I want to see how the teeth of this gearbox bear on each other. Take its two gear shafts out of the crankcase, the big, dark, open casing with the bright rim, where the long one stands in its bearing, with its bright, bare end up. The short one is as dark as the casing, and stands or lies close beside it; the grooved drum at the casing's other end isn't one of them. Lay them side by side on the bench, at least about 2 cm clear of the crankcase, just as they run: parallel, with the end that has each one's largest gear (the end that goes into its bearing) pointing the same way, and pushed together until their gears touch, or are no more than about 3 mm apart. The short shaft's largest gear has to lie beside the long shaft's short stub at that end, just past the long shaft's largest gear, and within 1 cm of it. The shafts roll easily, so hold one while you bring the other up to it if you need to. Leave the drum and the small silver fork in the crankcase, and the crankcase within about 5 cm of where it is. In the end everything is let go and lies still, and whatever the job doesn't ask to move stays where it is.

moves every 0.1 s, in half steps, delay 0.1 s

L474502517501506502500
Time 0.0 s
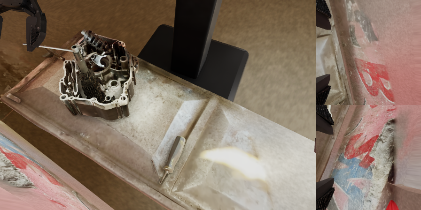C559 R404609350488560421401498513082e452593461 L580608270443560444430500571082e618585386

L450506533499514503500
L415512555499524504500
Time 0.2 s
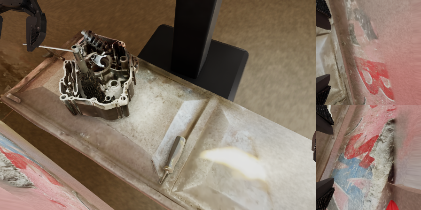C559 R404609350488560421401498513082e452593461 L575608273440559446433500574082e618585387

L396516569500528506500
L385516574500530506500
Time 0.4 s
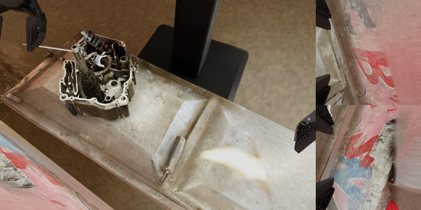C559 R404609350488560421401498513082e452593461 L565609279434557452441499581082e617585390

L387516574500530506500
L387516574500530506500
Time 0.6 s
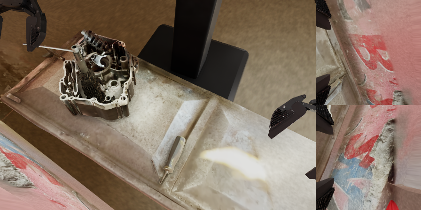C559 R404609350488560421401498513082e452593461 L553611286427555459450498587082e617585393

L388516576500530506500
L388516576499530504500
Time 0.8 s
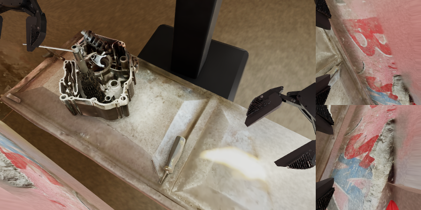C559 R404609350488560421401498513082e452593461 L542612294422553467459498591082e616585394

L387516574499532504500
L387514574500532506500
